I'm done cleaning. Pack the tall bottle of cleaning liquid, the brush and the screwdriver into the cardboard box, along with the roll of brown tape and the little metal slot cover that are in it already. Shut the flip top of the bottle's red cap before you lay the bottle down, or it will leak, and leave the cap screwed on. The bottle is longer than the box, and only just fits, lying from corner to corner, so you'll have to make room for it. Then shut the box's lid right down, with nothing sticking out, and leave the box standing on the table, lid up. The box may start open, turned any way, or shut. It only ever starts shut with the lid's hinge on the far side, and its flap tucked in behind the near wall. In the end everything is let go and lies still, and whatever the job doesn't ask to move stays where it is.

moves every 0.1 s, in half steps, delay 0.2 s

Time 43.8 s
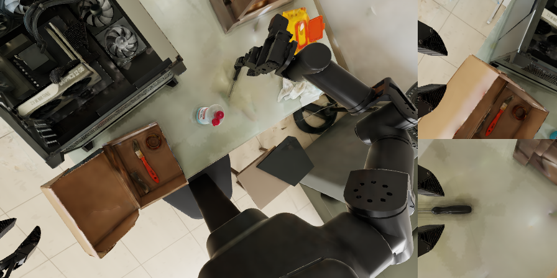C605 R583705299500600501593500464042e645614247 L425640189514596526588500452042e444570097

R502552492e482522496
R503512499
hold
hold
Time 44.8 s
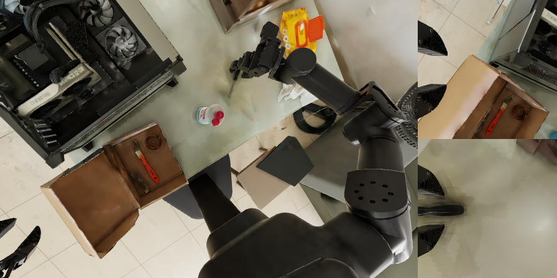C605 R583717298500600500593500464042e642619246 L425640189514596526588500452042e444570097

R498504499
R498504499
R497506501
R500508500
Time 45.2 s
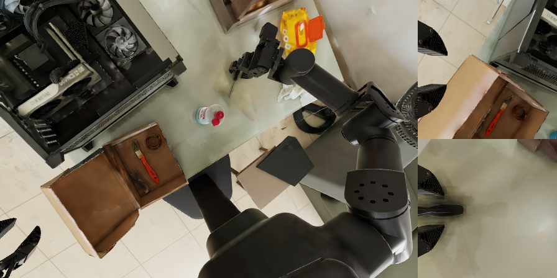C605 R583718298500600500593500464042e641619246 L425640189514596526588500452042e444570097

R500508500
R500508500
R500500500
R500500500
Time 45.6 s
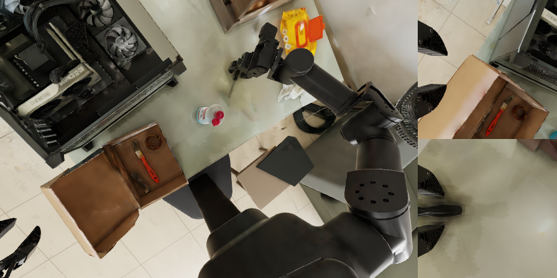C605 R583719298500600500593500464042e641620246 L425640189514596526588500452042e444570097

R500498500
hold
R500494500
R500490500
R502492501500500500465
R502496501500500500465
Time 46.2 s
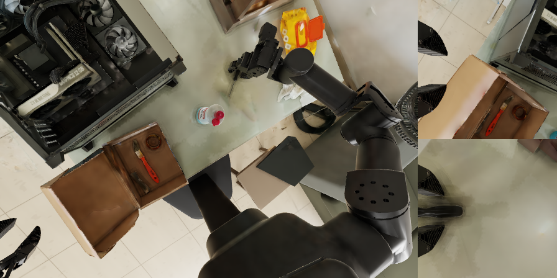C605 R583718298500600500594500465043e641620246 L425640189514596526588500452042e444570097

R503500499500500500473
R503500499500500500491
R502500501500502500491
R502500501500502500491
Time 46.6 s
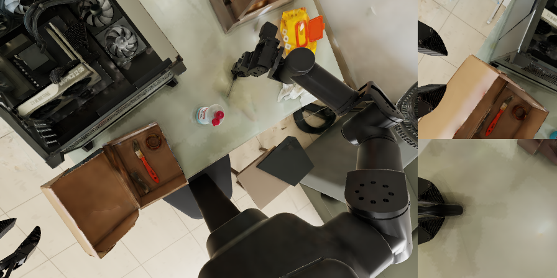C605 R583718298500600500594500465017e641619246 L425640189514596526588500452042e444570097

R501466498
R501432498
R501416503
R502416501
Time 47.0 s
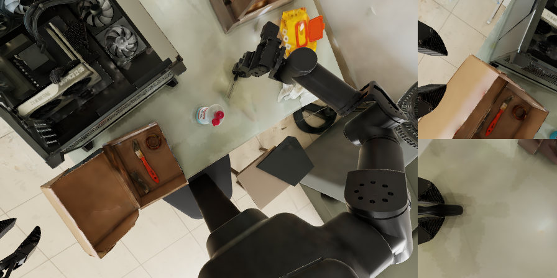C605 R583711298500600500593500464017e643617246 L425640189514596526588500452042e444570097

R500450500
R499484502e506482508
Re502490507
hold
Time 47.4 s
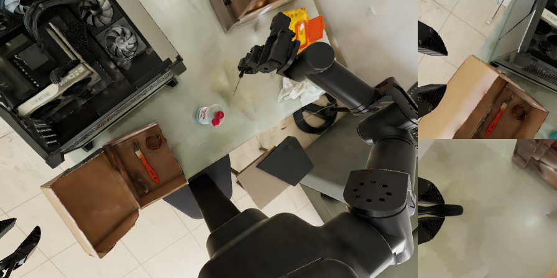C605 R583701298500600500593500464017e647612247 L425640189514596526588500452042e444570097

hold
hold
R495492509504496501490e501496504
R482474530513490504490e503482509
R466446554527480509490e509464518
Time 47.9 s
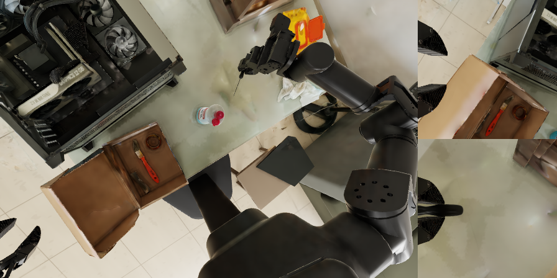C605 R583701298499600501594501465017e648609248 L425640189514596526588500452042e444570097

R450416570538468512490e514448521
R439390573546458515490e518432523
R429370563549452516490e523418520
R427356544550446514490e526408511
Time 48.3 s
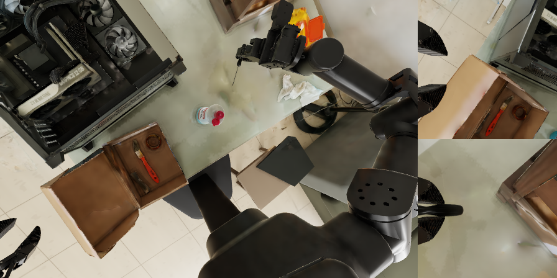C605 R573685311488596524598516487017e650600251 L425640189514596526588500452042e444570097

R428352514548440514490e532404498
R439356482546438513490e538402481
R453368451541438511490e541406463
R466388424534440507490e542414448
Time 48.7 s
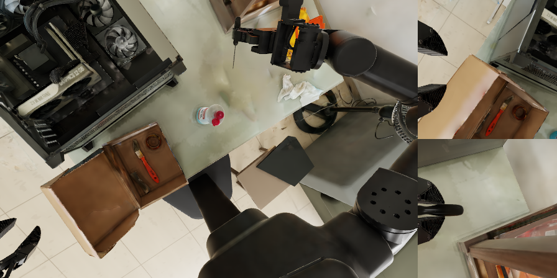C605 R558656315462581546591524534017e656583250 L425640189514596526588500452042e444570097

R478406405528444505490e541426438
R489428391520448502490e540440429
R501446387515452501490e535454423
R504458392513460500490e532468422
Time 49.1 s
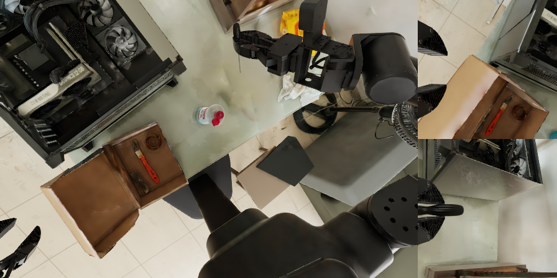C605 R552636297440569540567517572017e664568239 L425640189514596526588500452042e444570097

R507470401508468501490e528482427
R505480413506474502490e520490437
R505488439504482501490e515496452
R504494461502488501490e507500471
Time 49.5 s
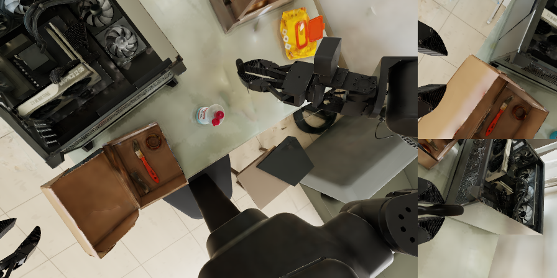C605 R552630276431567528547512588017e669562227 L425640189514596526588500452042e444570097

R502498486e504500489
hold
hold
hold
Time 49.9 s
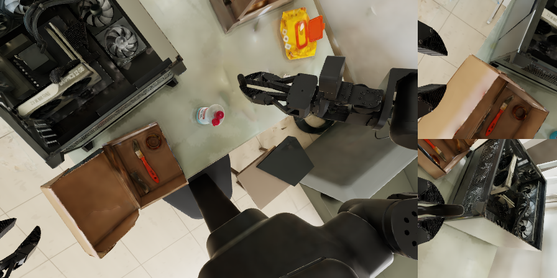C605 R553629272429566525542511590017e671562222 L425640189514596526588500452042e444570097

hold
R498500499e499500504
R489498501501496503490e499504510
R478494503503492505490e496508520
R465492505506486508490e492514531
R454488506507480511490e490518539
R443488500508476513490e486522548
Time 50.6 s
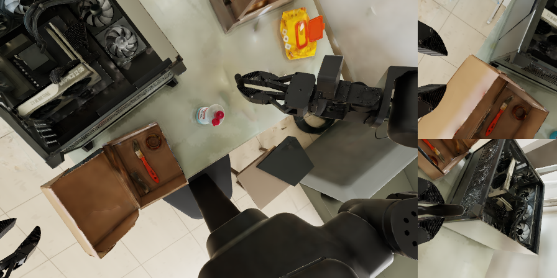C605 R548627272425562521534509594017e670564227 L425640189514596526588500452042e444570097

R435486498510472514490e483526553
R428486487510468516490e476530560
R425486480512462516490e471534564
R420490468513458517490e463538568
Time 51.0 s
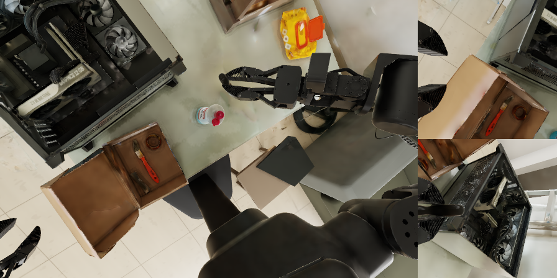C605 R536625272417554511516505599017e666568236 L425640189514596526588500452042e444570097

R419492457516454516490e456540570
R421496445518450516490e450542570
R425502433518446514490e442546569
R432514419519442513490e433550569
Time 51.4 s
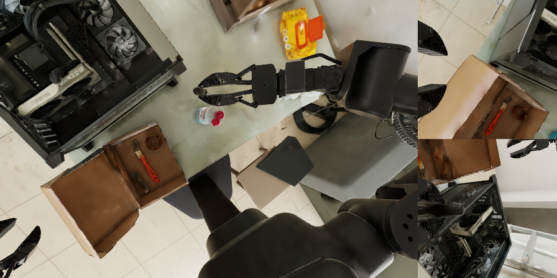C605 R520623263411545487482492598017e658576249 L425640189514596526588500452042e444570097

R438522406521440513490e426552564
R449534399522438509490e419552560
R461548393523434506490e413552554
R472556392527432507490e407552546
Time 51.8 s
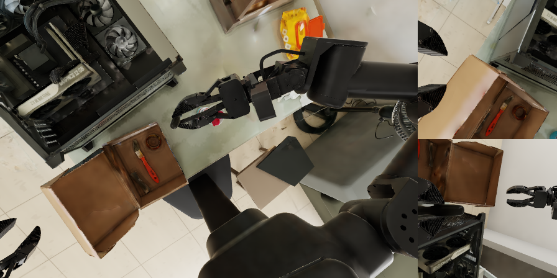C605 R508629242423544453439472574017e641587263 L425640189514596526588500452042e444570097

R484568394530432505490e404550538
R495578399533434502490e402548529
R503586408536434499490e398546522
R508590418538434500490e396544515
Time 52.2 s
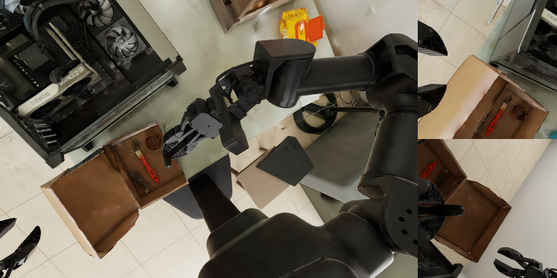C605 R506641223447554435416458535017e625596270 L425640189514596526588500452042e444570097

R510592432538436500490e397542506
R511594447540440498490e400538497
R508590463543444497490e402534491
R506582477544446500490e406530486
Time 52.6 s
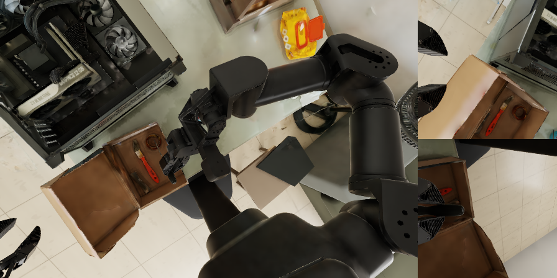C605 R508661210478575437412457480017e605604272 L425640189514596526588500452042e444570097

R498574487544450502490e412526480
R493566496542456501490e417522477
R487556502542460501490e422520475
R482546509540464500490e429516473
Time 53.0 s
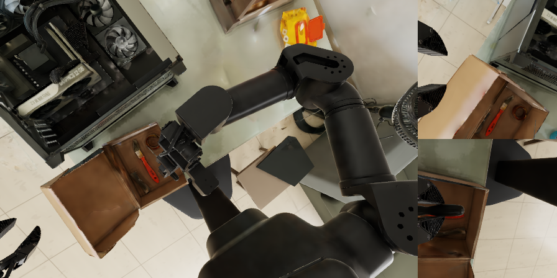C605 R508678209498594465429474435017e585610268 L425640189514596526588500452042e444570097

R478534510535468501490e437514473
R477526512532472504490e447510474
R478518510528478505490e459508478
R481512506522484503490e466506481
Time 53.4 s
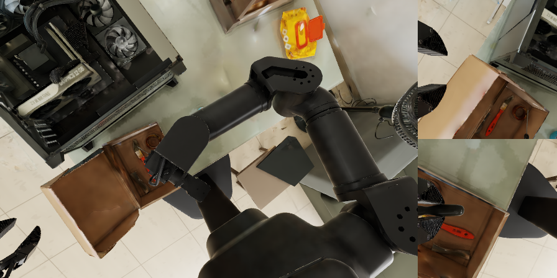C605 R505684212501599488444490418017e575612264 L425640189514596526588500452042e444570097

R486508504515488501490e473504485
R491506501508492501490e484502491
R496504501e493500496
R501502498
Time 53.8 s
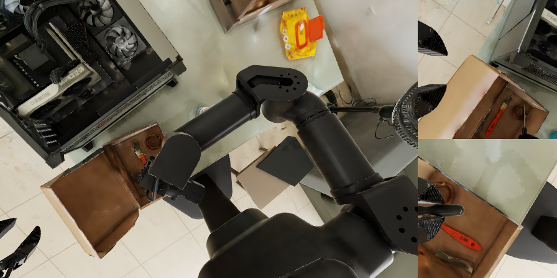C605 R502686214500600500452500413017e570613261 L425640189514596526588500452042e444570097

hold
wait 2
R494534498e497510491
R490608497500502500490e492532472
R503668497e491550457
